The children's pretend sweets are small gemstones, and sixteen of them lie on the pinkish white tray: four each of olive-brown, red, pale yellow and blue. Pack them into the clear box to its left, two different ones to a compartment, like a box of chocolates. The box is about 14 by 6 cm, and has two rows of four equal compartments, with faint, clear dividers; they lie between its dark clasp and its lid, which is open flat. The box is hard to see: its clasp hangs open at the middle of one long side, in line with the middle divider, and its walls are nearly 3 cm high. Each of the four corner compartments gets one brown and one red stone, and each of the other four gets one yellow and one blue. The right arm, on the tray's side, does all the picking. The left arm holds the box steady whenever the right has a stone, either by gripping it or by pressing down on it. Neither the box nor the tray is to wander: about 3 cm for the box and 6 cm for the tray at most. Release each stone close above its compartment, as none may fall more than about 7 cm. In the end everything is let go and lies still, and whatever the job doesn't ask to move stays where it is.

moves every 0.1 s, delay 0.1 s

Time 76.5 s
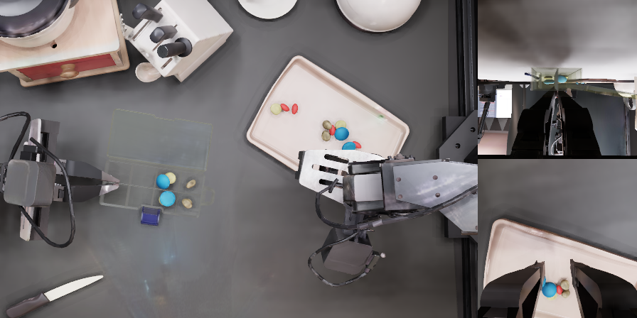C583 R554670250499600500597501476026 L479670245590543492509500600000

R504509533499530498500 L491510502499499504500
R502515531499530498500 L491509501500499504500
R501519526500529498500 L491510501500499505500
R500520514500520498500 L490510502500499505500
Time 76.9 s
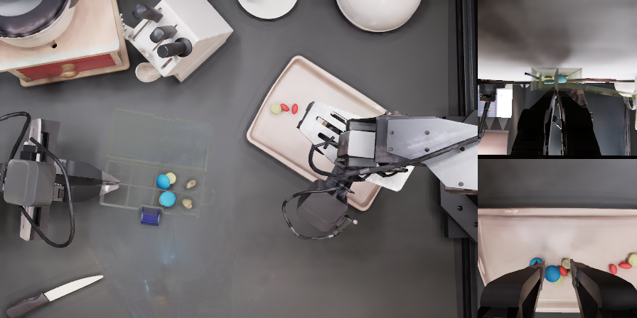C583 R555673260501600500583499444026 L479670245590543492509500600000

R501519507499512499500 L491510502499499505500
R501516502499506499500 L490511502499499505500
R502514502499503499500 L491510501500499504500
R505511501499502498500 L491510501500500505500
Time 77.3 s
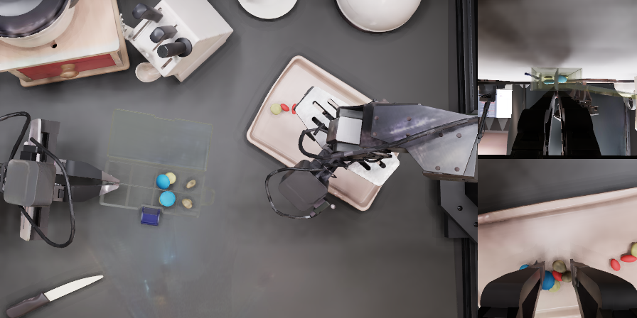C583 R554677262500600500575500434026 L479670245590543492509500600000

R505510501 L490510501500500504500
R504510501 L490511502499499505500
R505510501 L491510501499499504500
R505509501 L491509502499499504500
R504509501 L490510501500499505500
R504509501 L491510501500500504500
R504509501 L491510501500500505500
R505510501 L490510502499499505500
R505509501 L490511502499499505500
R505509501 L491510502500499504500
R505510501 L491510502500499504500
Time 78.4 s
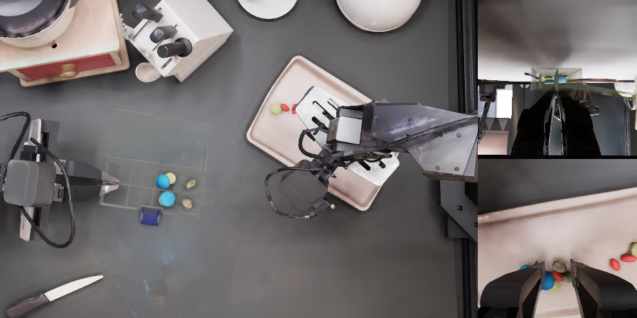C583 R554677262500600500575500434026 L479670245590543492509500600000

R504509501 L491510501499499504500
R505509501 L491510502499499504500
R505509501500502498475 L491509502499499504500
R505509501500502498475 L491509501500499505500
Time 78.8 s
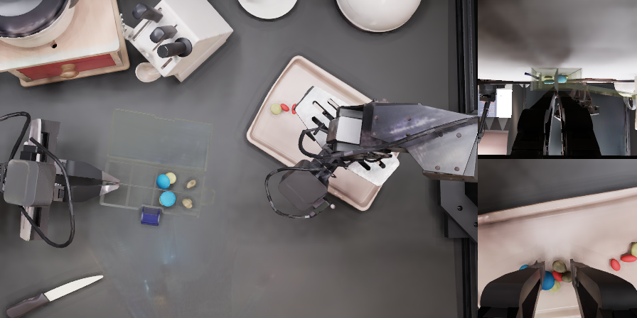C583 R553677262499600500575501434020 L479670245590543492509500600000

R507509499499501497487 L491510502500499505500
R508509499499501496490 L490510501500500505500
R509509498499501496490 L490510502499500504500
R508509498499501496490 L490510502499499504500
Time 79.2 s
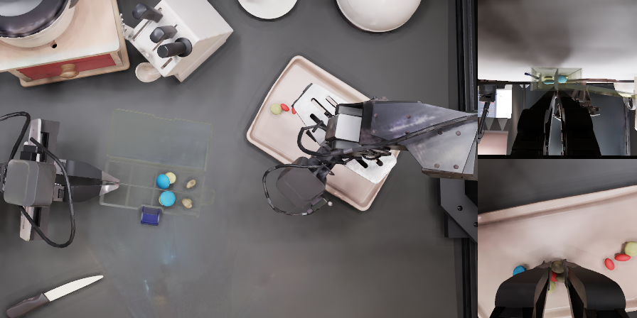C583 R552677263498600500574502433011 L479670245590543492509500600000

R508501498499501496490 L491510501500499504500
R508491498499501497490 L491510501500499505500
R500480495499501497490 L491510502499499505500
R487468494 L491510501499499505500
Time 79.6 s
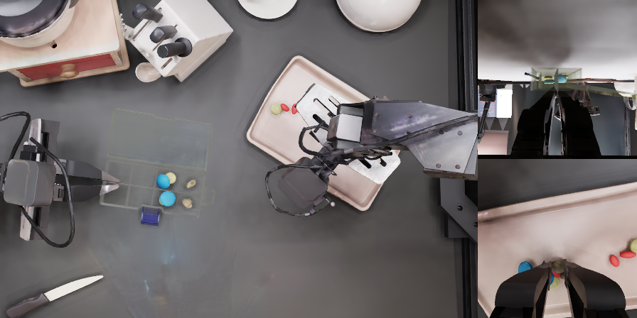C583 R554675263501600500574499433011 L479670245590543492509500600000

R466467489502493499490 L490510502500499505500
R451471484505485499490 L491510501500499504500
R440484479508478498490 L491510502499499504500
R435493478510475498490 L491510501499499504500
